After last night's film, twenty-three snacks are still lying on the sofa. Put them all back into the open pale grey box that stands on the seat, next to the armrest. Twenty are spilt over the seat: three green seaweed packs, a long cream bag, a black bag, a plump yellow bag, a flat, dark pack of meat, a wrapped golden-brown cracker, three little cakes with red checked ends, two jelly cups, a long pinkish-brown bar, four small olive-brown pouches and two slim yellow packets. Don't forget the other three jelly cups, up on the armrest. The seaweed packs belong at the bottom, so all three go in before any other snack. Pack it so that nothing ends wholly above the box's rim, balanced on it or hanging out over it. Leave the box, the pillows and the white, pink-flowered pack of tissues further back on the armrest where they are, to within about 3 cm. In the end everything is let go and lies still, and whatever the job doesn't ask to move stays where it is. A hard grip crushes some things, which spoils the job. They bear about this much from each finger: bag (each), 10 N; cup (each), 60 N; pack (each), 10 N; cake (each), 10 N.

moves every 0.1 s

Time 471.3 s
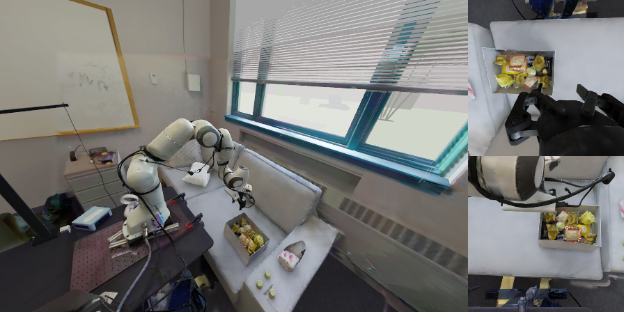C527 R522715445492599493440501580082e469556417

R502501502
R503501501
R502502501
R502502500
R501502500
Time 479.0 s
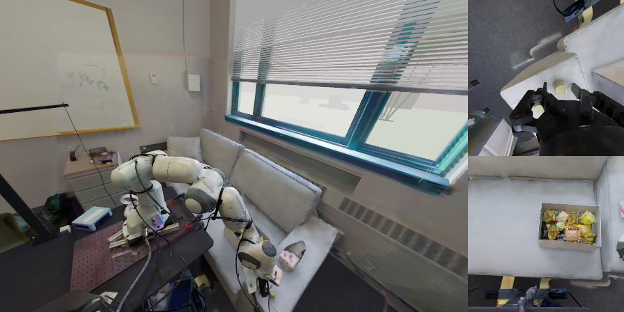C527 R553750338500600500481500598062e480599361

R499500500500500501460
R499499500500500501460
R499500501500500501460
R500500500500500500463
R500500500500500500471
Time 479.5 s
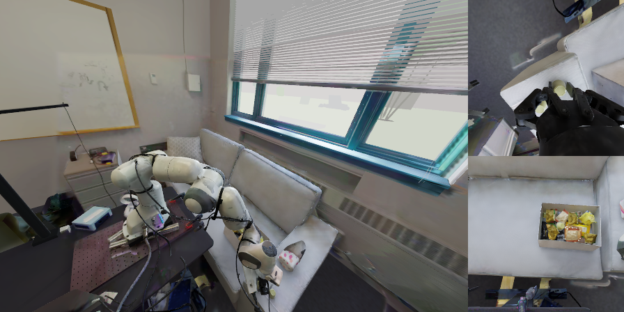C527 R553750338500600500481500598039e480598361

R499500500500500500474
R500500500500500500474
R500500500500500500474
hold
R500492501
R500485501
R500471504
R499457507
R496443519503510500490
R493434531506519499490
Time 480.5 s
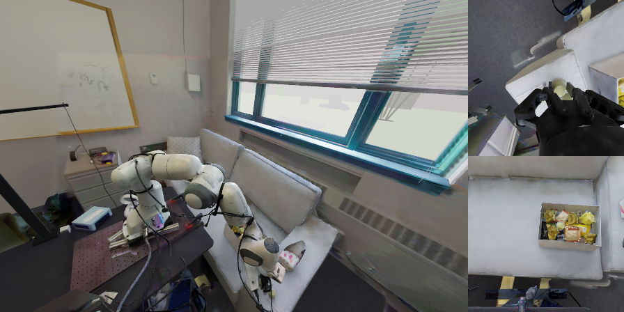C527 R555744338501600500482500598039e481593361

R489438546510530499490
R486445558512537499490
R484459565514541500490
R484471566514543501490
R485482565515544502490
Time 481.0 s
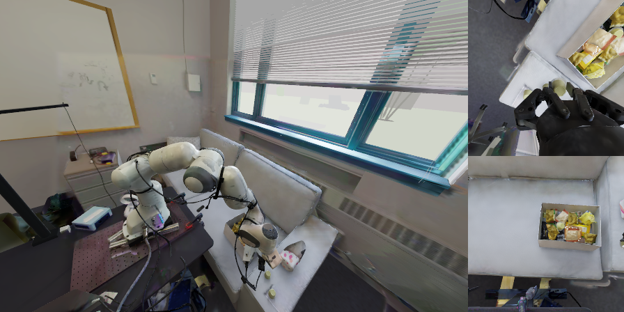C527 R556728360506599516529483594039e480576365

R487488564515544503490
R489492565514542504490
R491494566514541505490
R493506556512533505490
R494519546509526504490
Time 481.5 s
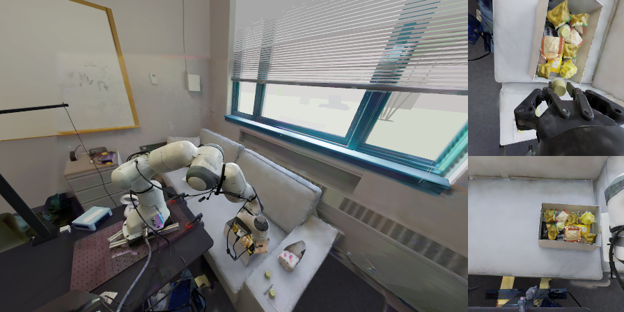C527 R554728382511595530567471568039e480574368

R496531527505517502490
R498540514502511501490
R502539505500507500490
R506535502500505499490
R509526502500504499490
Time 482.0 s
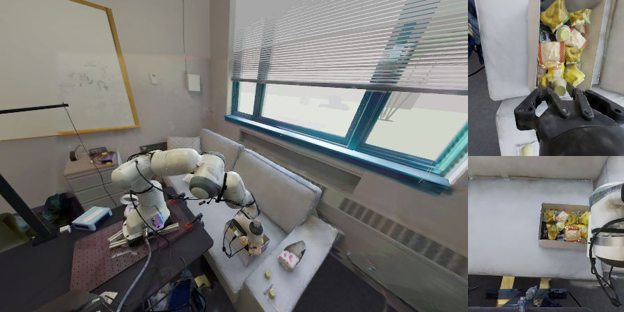C527 R550741388511594533576471558039e482585368

R510519502500503498490
R510510502499503498490
R508504502499502498490
R507501503
R506499502
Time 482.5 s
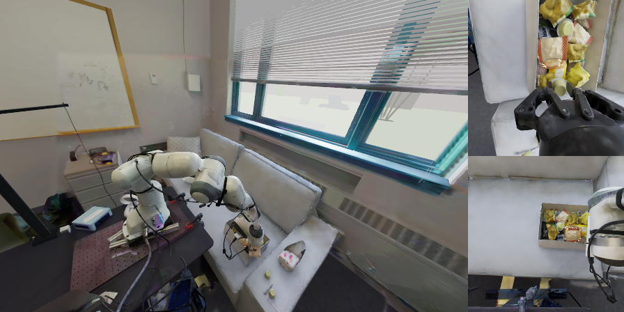C527 R552745388512594533576470557038e482590368

R505499502
R505499502
R503499502
R502499502
R501500501500501500478
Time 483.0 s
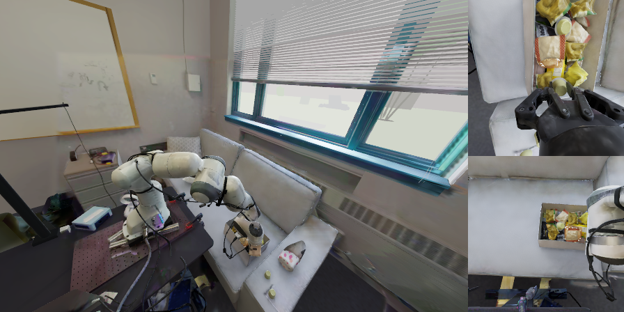C527 R553745389514594532576469557035e483590369

R500500500500501500478
R499500500500500500478
R499500500500500500514
R499499500500500500512
R499492500501500500512
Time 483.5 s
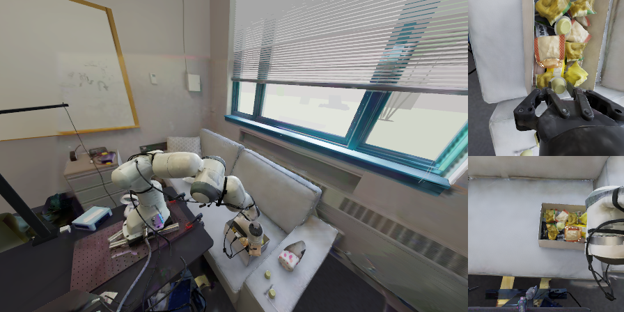C527 R553745389514594531577470557041e483590369

R499484501501500500506
R498472508500498500535
R496460514499497500535
R491456532495488500533
R486456548491480499525
